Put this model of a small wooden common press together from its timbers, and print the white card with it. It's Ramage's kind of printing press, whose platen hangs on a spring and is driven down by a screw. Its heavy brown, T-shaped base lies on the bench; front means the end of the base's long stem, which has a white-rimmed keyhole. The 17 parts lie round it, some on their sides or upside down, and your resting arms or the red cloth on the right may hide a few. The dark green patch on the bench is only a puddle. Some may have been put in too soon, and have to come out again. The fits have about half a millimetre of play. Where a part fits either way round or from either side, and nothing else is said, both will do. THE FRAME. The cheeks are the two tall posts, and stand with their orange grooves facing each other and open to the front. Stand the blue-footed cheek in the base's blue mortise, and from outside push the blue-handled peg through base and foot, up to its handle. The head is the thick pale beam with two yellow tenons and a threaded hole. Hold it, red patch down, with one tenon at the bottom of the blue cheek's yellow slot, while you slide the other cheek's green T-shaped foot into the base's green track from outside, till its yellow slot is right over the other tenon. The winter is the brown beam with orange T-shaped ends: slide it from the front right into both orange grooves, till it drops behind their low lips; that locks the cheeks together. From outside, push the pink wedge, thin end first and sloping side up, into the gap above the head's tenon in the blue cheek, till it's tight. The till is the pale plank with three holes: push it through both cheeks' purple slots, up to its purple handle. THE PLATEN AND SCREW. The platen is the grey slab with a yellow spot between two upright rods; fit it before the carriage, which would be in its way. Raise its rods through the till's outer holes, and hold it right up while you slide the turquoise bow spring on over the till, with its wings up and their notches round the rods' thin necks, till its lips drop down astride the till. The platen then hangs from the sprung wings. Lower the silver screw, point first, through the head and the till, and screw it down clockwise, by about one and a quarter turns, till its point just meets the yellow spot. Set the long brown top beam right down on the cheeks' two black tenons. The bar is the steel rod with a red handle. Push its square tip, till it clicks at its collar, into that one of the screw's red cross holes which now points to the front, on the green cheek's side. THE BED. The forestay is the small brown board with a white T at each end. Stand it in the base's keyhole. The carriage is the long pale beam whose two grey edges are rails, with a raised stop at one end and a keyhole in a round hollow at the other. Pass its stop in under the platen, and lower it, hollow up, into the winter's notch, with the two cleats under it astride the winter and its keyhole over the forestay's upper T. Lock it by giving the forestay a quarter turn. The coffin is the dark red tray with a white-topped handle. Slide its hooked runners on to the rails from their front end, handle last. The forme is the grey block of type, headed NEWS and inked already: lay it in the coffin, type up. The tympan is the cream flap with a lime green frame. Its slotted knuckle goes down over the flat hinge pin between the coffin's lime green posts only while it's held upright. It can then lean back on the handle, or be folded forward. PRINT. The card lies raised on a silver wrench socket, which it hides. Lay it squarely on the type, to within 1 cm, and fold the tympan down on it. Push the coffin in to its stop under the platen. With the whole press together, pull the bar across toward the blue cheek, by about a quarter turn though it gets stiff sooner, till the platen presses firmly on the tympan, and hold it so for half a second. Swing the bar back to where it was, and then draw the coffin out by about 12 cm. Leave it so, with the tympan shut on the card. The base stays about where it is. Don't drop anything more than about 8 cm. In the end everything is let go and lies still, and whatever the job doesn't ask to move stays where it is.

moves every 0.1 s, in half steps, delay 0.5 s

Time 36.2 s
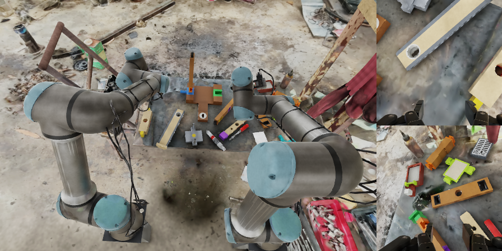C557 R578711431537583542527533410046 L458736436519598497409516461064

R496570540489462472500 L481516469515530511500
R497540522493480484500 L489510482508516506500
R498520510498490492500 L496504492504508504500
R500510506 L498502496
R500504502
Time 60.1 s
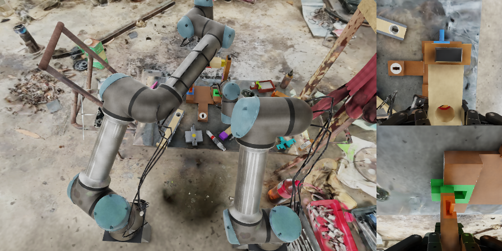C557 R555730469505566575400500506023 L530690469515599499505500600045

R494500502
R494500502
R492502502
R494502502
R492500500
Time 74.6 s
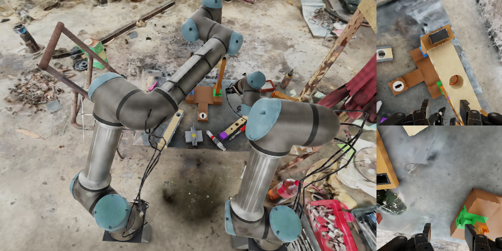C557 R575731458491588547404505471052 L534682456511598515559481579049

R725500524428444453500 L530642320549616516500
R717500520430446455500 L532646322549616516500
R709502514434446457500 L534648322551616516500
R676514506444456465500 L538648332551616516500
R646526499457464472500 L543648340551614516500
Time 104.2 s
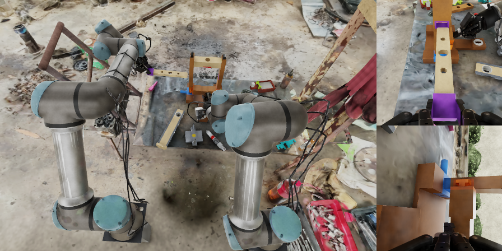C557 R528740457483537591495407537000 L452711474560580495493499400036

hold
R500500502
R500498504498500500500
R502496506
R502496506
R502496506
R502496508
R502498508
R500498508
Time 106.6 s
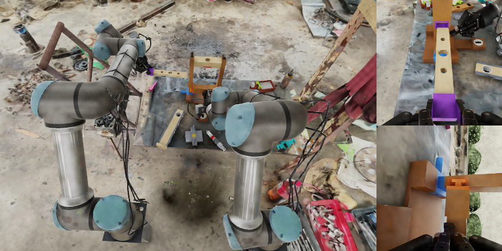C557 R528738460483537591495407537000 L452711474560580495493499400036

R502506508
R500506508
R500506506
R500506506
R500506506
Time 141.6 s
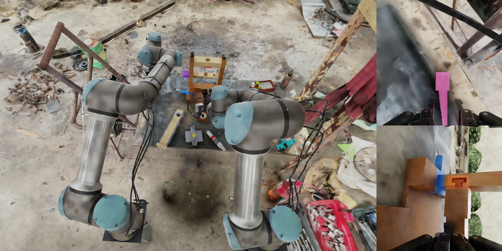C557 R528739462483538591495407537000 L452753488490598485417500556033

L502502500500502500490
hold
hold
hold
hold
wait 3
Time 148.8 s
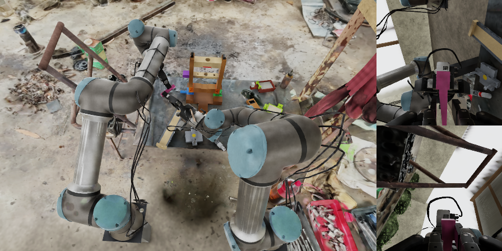C557 R474697423423482561489410459021 L482695427550528418509592537026

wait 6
L485492525
L470482549
L460476548510504504500
L454474538520508505500
L448466496538514508500
L442458461553520512500
R500496508500502500490 L432452425573528515500
R501492518498504502490 L423448399587534516500
R505480556486514507490 L419458398597540520500
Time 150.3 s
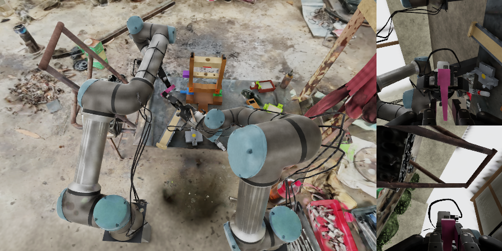C557 R474697422423482561489410459021 L479692431549530418509592539027

R508470594475524513490 L414466404603542519500
R530458635461538520490 L414478424607542521500
R550450666451546524490 L417486444609544521500
R561440685447552526490 L424492463609544521500
R565432695447552526490 L433496477609544521500
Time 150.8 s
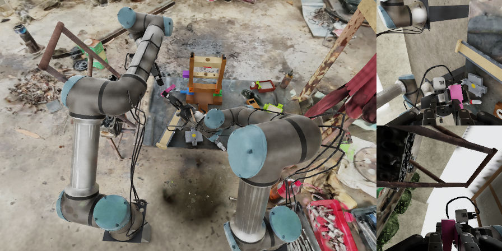C557 R474696424424482563489409460021 L470686423535559428511574566027

R558438684455546524490 L445496484607542521500
R550446670463538520490 L457494488603540519500
R536462620475526513490 L471492487591534518500
R524478579484516507490 L483490487577530514500
R514490545492508504490 L491492488554520510500
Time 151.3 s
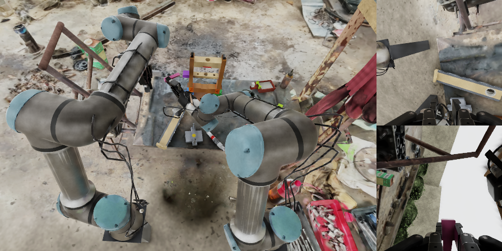C557 R480689447441490580493402483021 L458683413514593466524530592027

R507496524 L496494492534514506500
R505500512 L498496496518508503500
R502502506 L498498500510504502500
R502502504
hold
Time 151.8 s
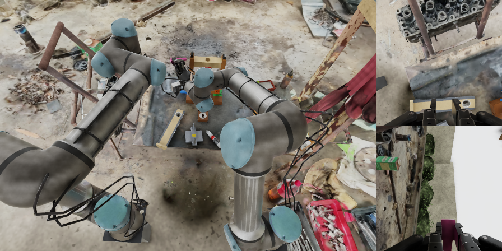C557 R486682466455499589500400499021 L452682411502599512541488590027

hold
hold
hold
hold
R500500498
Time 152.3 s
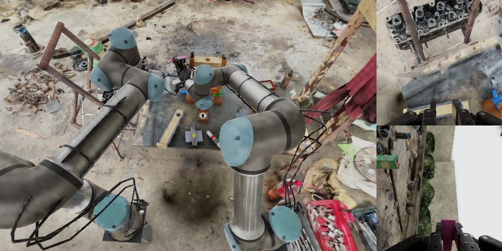C557 R487682468456499590500400500021 L452682410502598520544482588027

R502500498
R506502498
R508500498
R508498498500502498490
R508496498
R508496498
R510496500
R510496500
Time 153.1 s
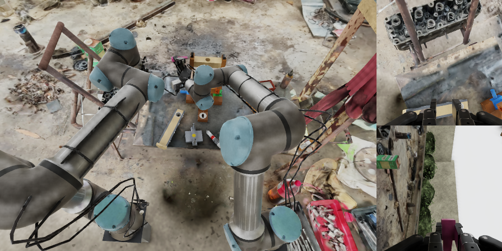C557 R487683468455500590500400500021 L452682410502598520544481588027

R508496500
R508496500
R508496498
R508496500
R508496500
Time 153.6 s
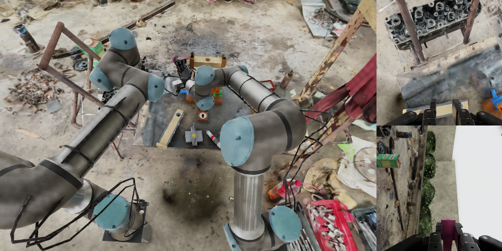C557 R488682468456500590500400500021 L452682410502598520544481588027

R508496500
R506496500
R504496498500502500490
R504496496500504500490
R502496498500508500490
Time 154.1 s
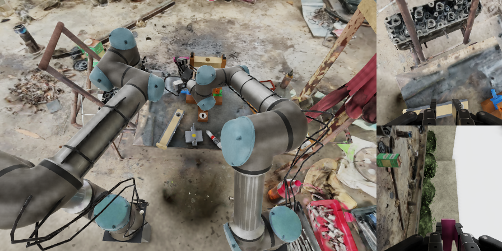C557 R489683468456500590499400500021 L452682410502598520544481588027

R500496500500512500490
R500496504500514500490
R500498504500514500490
R498498508500514500490
R498502508500514500490
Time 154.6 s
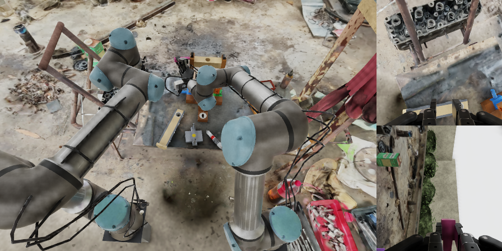C557 R490682467457500590499400500021 L452682410502598520544481588027

R498502510500514500490
R498502508500514500490
R498502508500514500490
R498502508500514500490
R498502510500514500490
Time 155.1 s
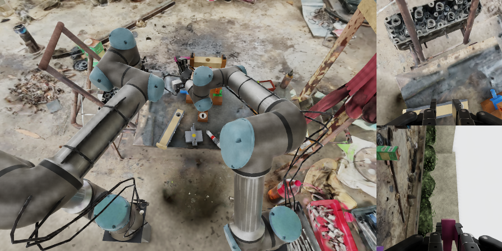C557 R490682468464500593499400500021 L452682410502598520544481588027

R498502508500514500490
R500502510500514500490
R500500508500514500490
R500500510500514500490
R500500508500512500490
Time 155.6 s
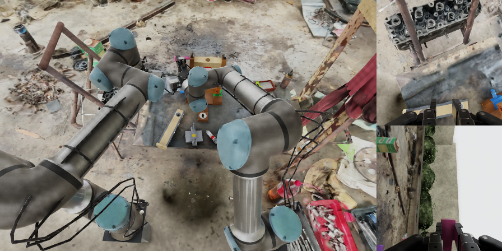C557 R490682469471500596499400500021 L452682410502598520544481588027

R500502508500510500490
R502502506500510500490
R502502506500508500490
R502502506500508500490
R502502506498508500490
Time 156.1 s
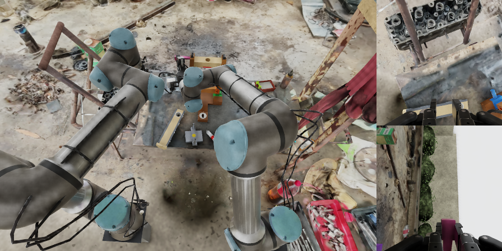C557 R491682470478500597499400499021 L452682410502598520544481588027

R502502506498508500490
R504502506498508500490
R504502504500508500490
R504502504500506500490
R506502504
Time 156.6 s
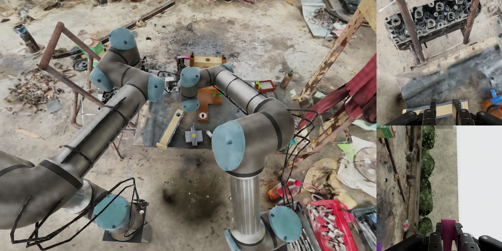C557 R491682471482499598500400499021 L452682410502598520544481588027

R506502504500504500490
R506500504
R506500504500504500490
R506500504
R508502504
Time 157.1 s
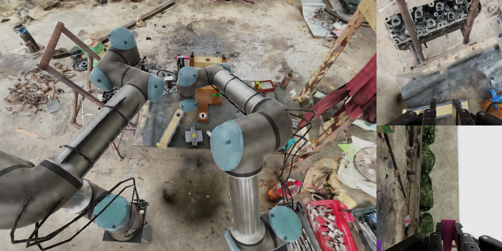C557 R492682472486500599499400500021 L452682410502598520544481588027

R508502504500504500490
R508502504
R508502504
R508502504
R508502504
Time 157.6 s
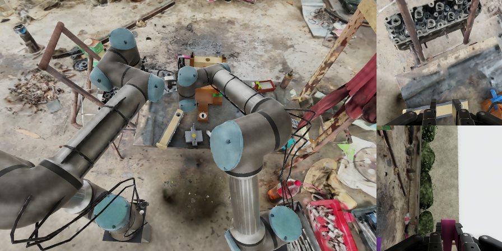C557 R493682472488500599500400500021 L452682410502598520544481588027

R508502502
R508502502
R508502500
R508500500
R508498500
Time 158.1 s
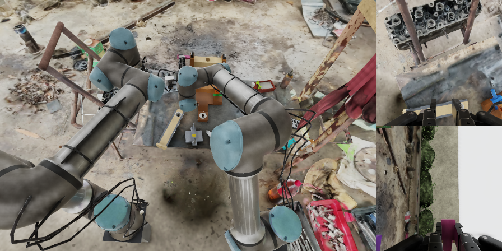C557 R494682472489500599500400500021 L452682410502598520544481588027

R508498500
R508498500
R508498500
R508498500
R508498500
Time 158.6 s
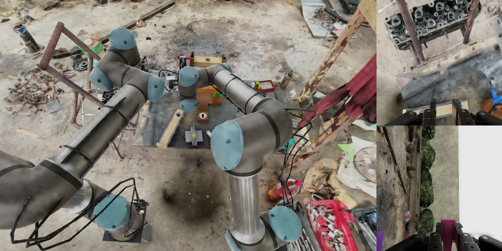C557 R495682472489500599499400500021 L452682410502598520544481588027

R506498500
R508498500
R508498500
R508498500
R508498500
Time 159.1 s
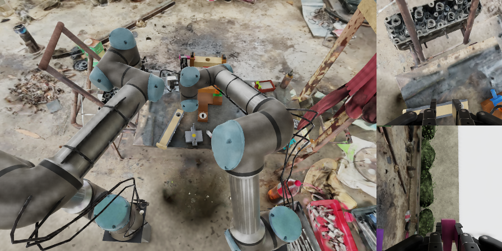C557 R497682472489500599499400500021 L452682410502598520544481588027

R508498500
R506498500
R506498500
R506498500
R506498500
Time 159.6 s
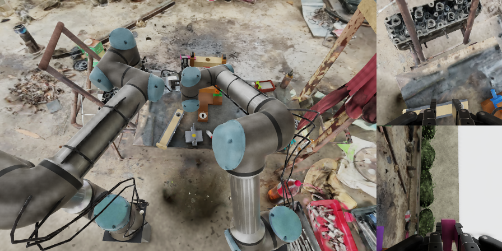C557 R498682472489500599499400500021 L452682410502598520544481588027

R508498500
R508498500
R508498500
R506498500
hold
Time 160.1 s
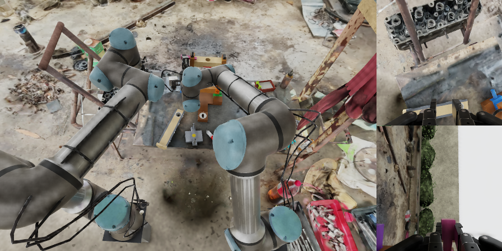C557 R499682472489500599499400500021 L452682410502598520544481588027

hold
hold
hold
R500498500500502500520
R500498500500502500520
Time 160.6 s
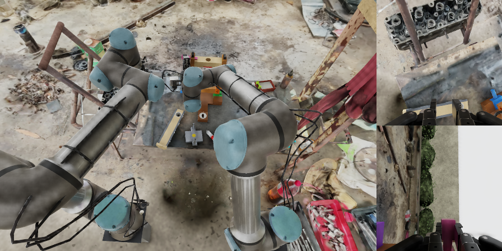C557 R499682472489500599499400500021 L452682410502598520544481588027

R500498500500502500520
R498498500500502500520
R498498500500500500520
hold
hold
hold
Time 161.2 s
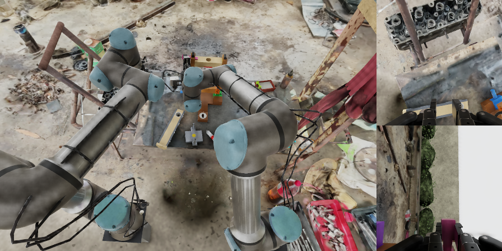C557 R500682472490500599499400500021 L452682410502598520544481588027

hold
hold
hold
hold
hold
hold
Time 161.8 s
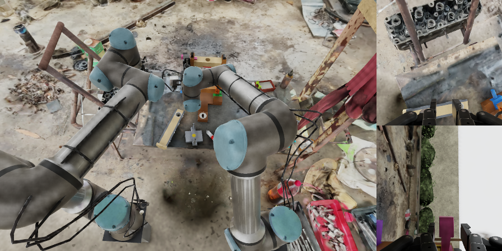C557 R500682472490500599499400500041 L452682410502598520544481588027

hold
R505502476
R508502452
R506498454
R504494462
R501494476
R499494486
R500494492
R500494496
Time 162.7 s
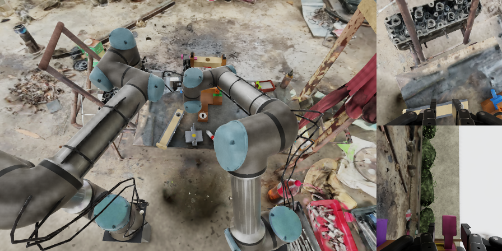C557 R500683469490500599499400500041 L452682410502598520544481588027

R500494498
R500496500
hold
hold
hold
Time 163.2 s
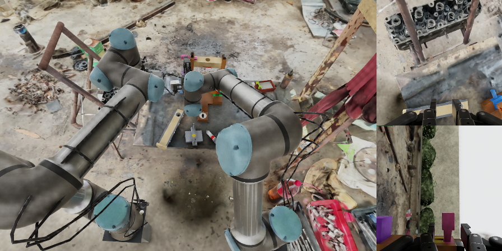C557 R500683466490500599499400500041 L452682410502598520544481588027

hold
R495500486500500500493
R491500470500500500493
R483500443500500500493
R478500419
R484508423507490514500
R493516432513478527500
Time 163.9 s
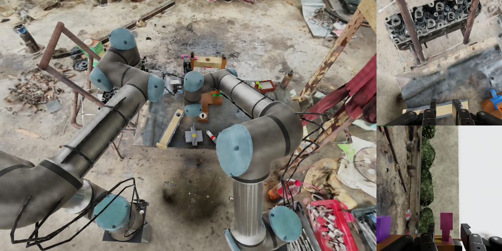C557 R500682466490500599499400500041 L452682410502598520544481588027

R503528442522464543500
R510534448526452553500
R516540447531440557500
R518544445533432557500
R519546439532424551500
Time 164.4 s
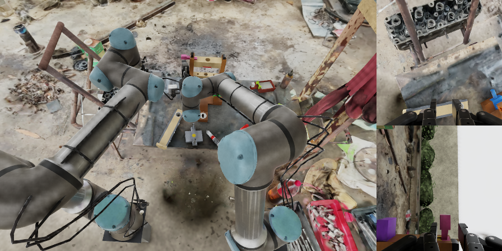C557 R498682457488498599502400498034 L452682410502598520544481588027

R521552435532418543500
R521558431525412529500
R521560429523408519500
R521564427514406501500
R521566427509404488500
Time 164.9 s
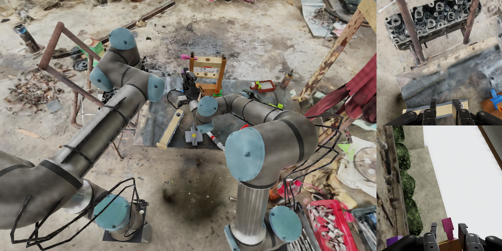C557 R499687450464476590533406488034 L452682410502598520544481588027

R521568429500410466500
R521570431494416450500
R521570435489424436500
R521566439487432427500
R523562437486430419500
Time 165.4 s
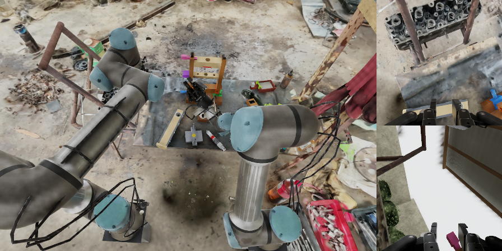C557 R502694440432459560549413496034 L452682410502598520544481588027

R523560435486424413500
R523554433486420411500
R525550435486418409500
R525546437485422401500
R525544437485424395500
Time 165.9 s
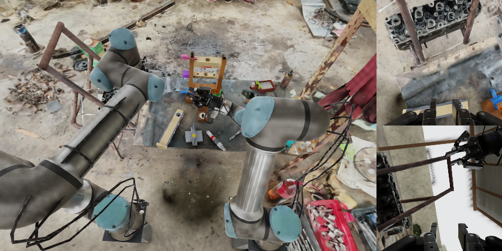C557 R504704430405485526519403515034 L452682410502598520544481588027

R525544441489434382500
R527544443496444374500
R528542449508458369500
R526536455520468369500
R524530461534480376500
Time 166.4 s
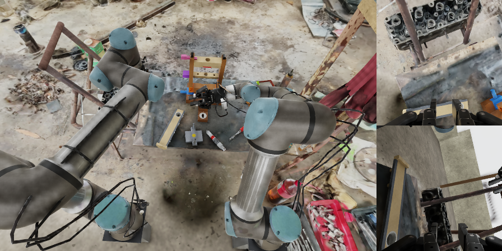C557 R506712420407533484465408518034 L452682410502598520544481588027

R520524465543488384500
R517518471549496400500
R513516473552500414500
R509528482541502440500
R505544488528502463500
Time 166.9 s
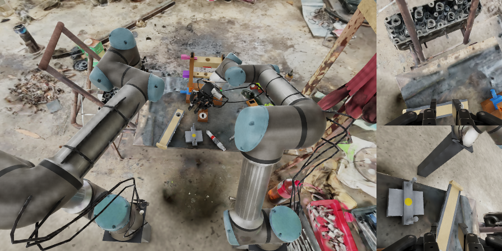C557 R509719410454581465413451501034 L452682410502598520544481588027

R504554494517502479500
R502560496510500490500
R502554498504500496500
R502548498
R502534498
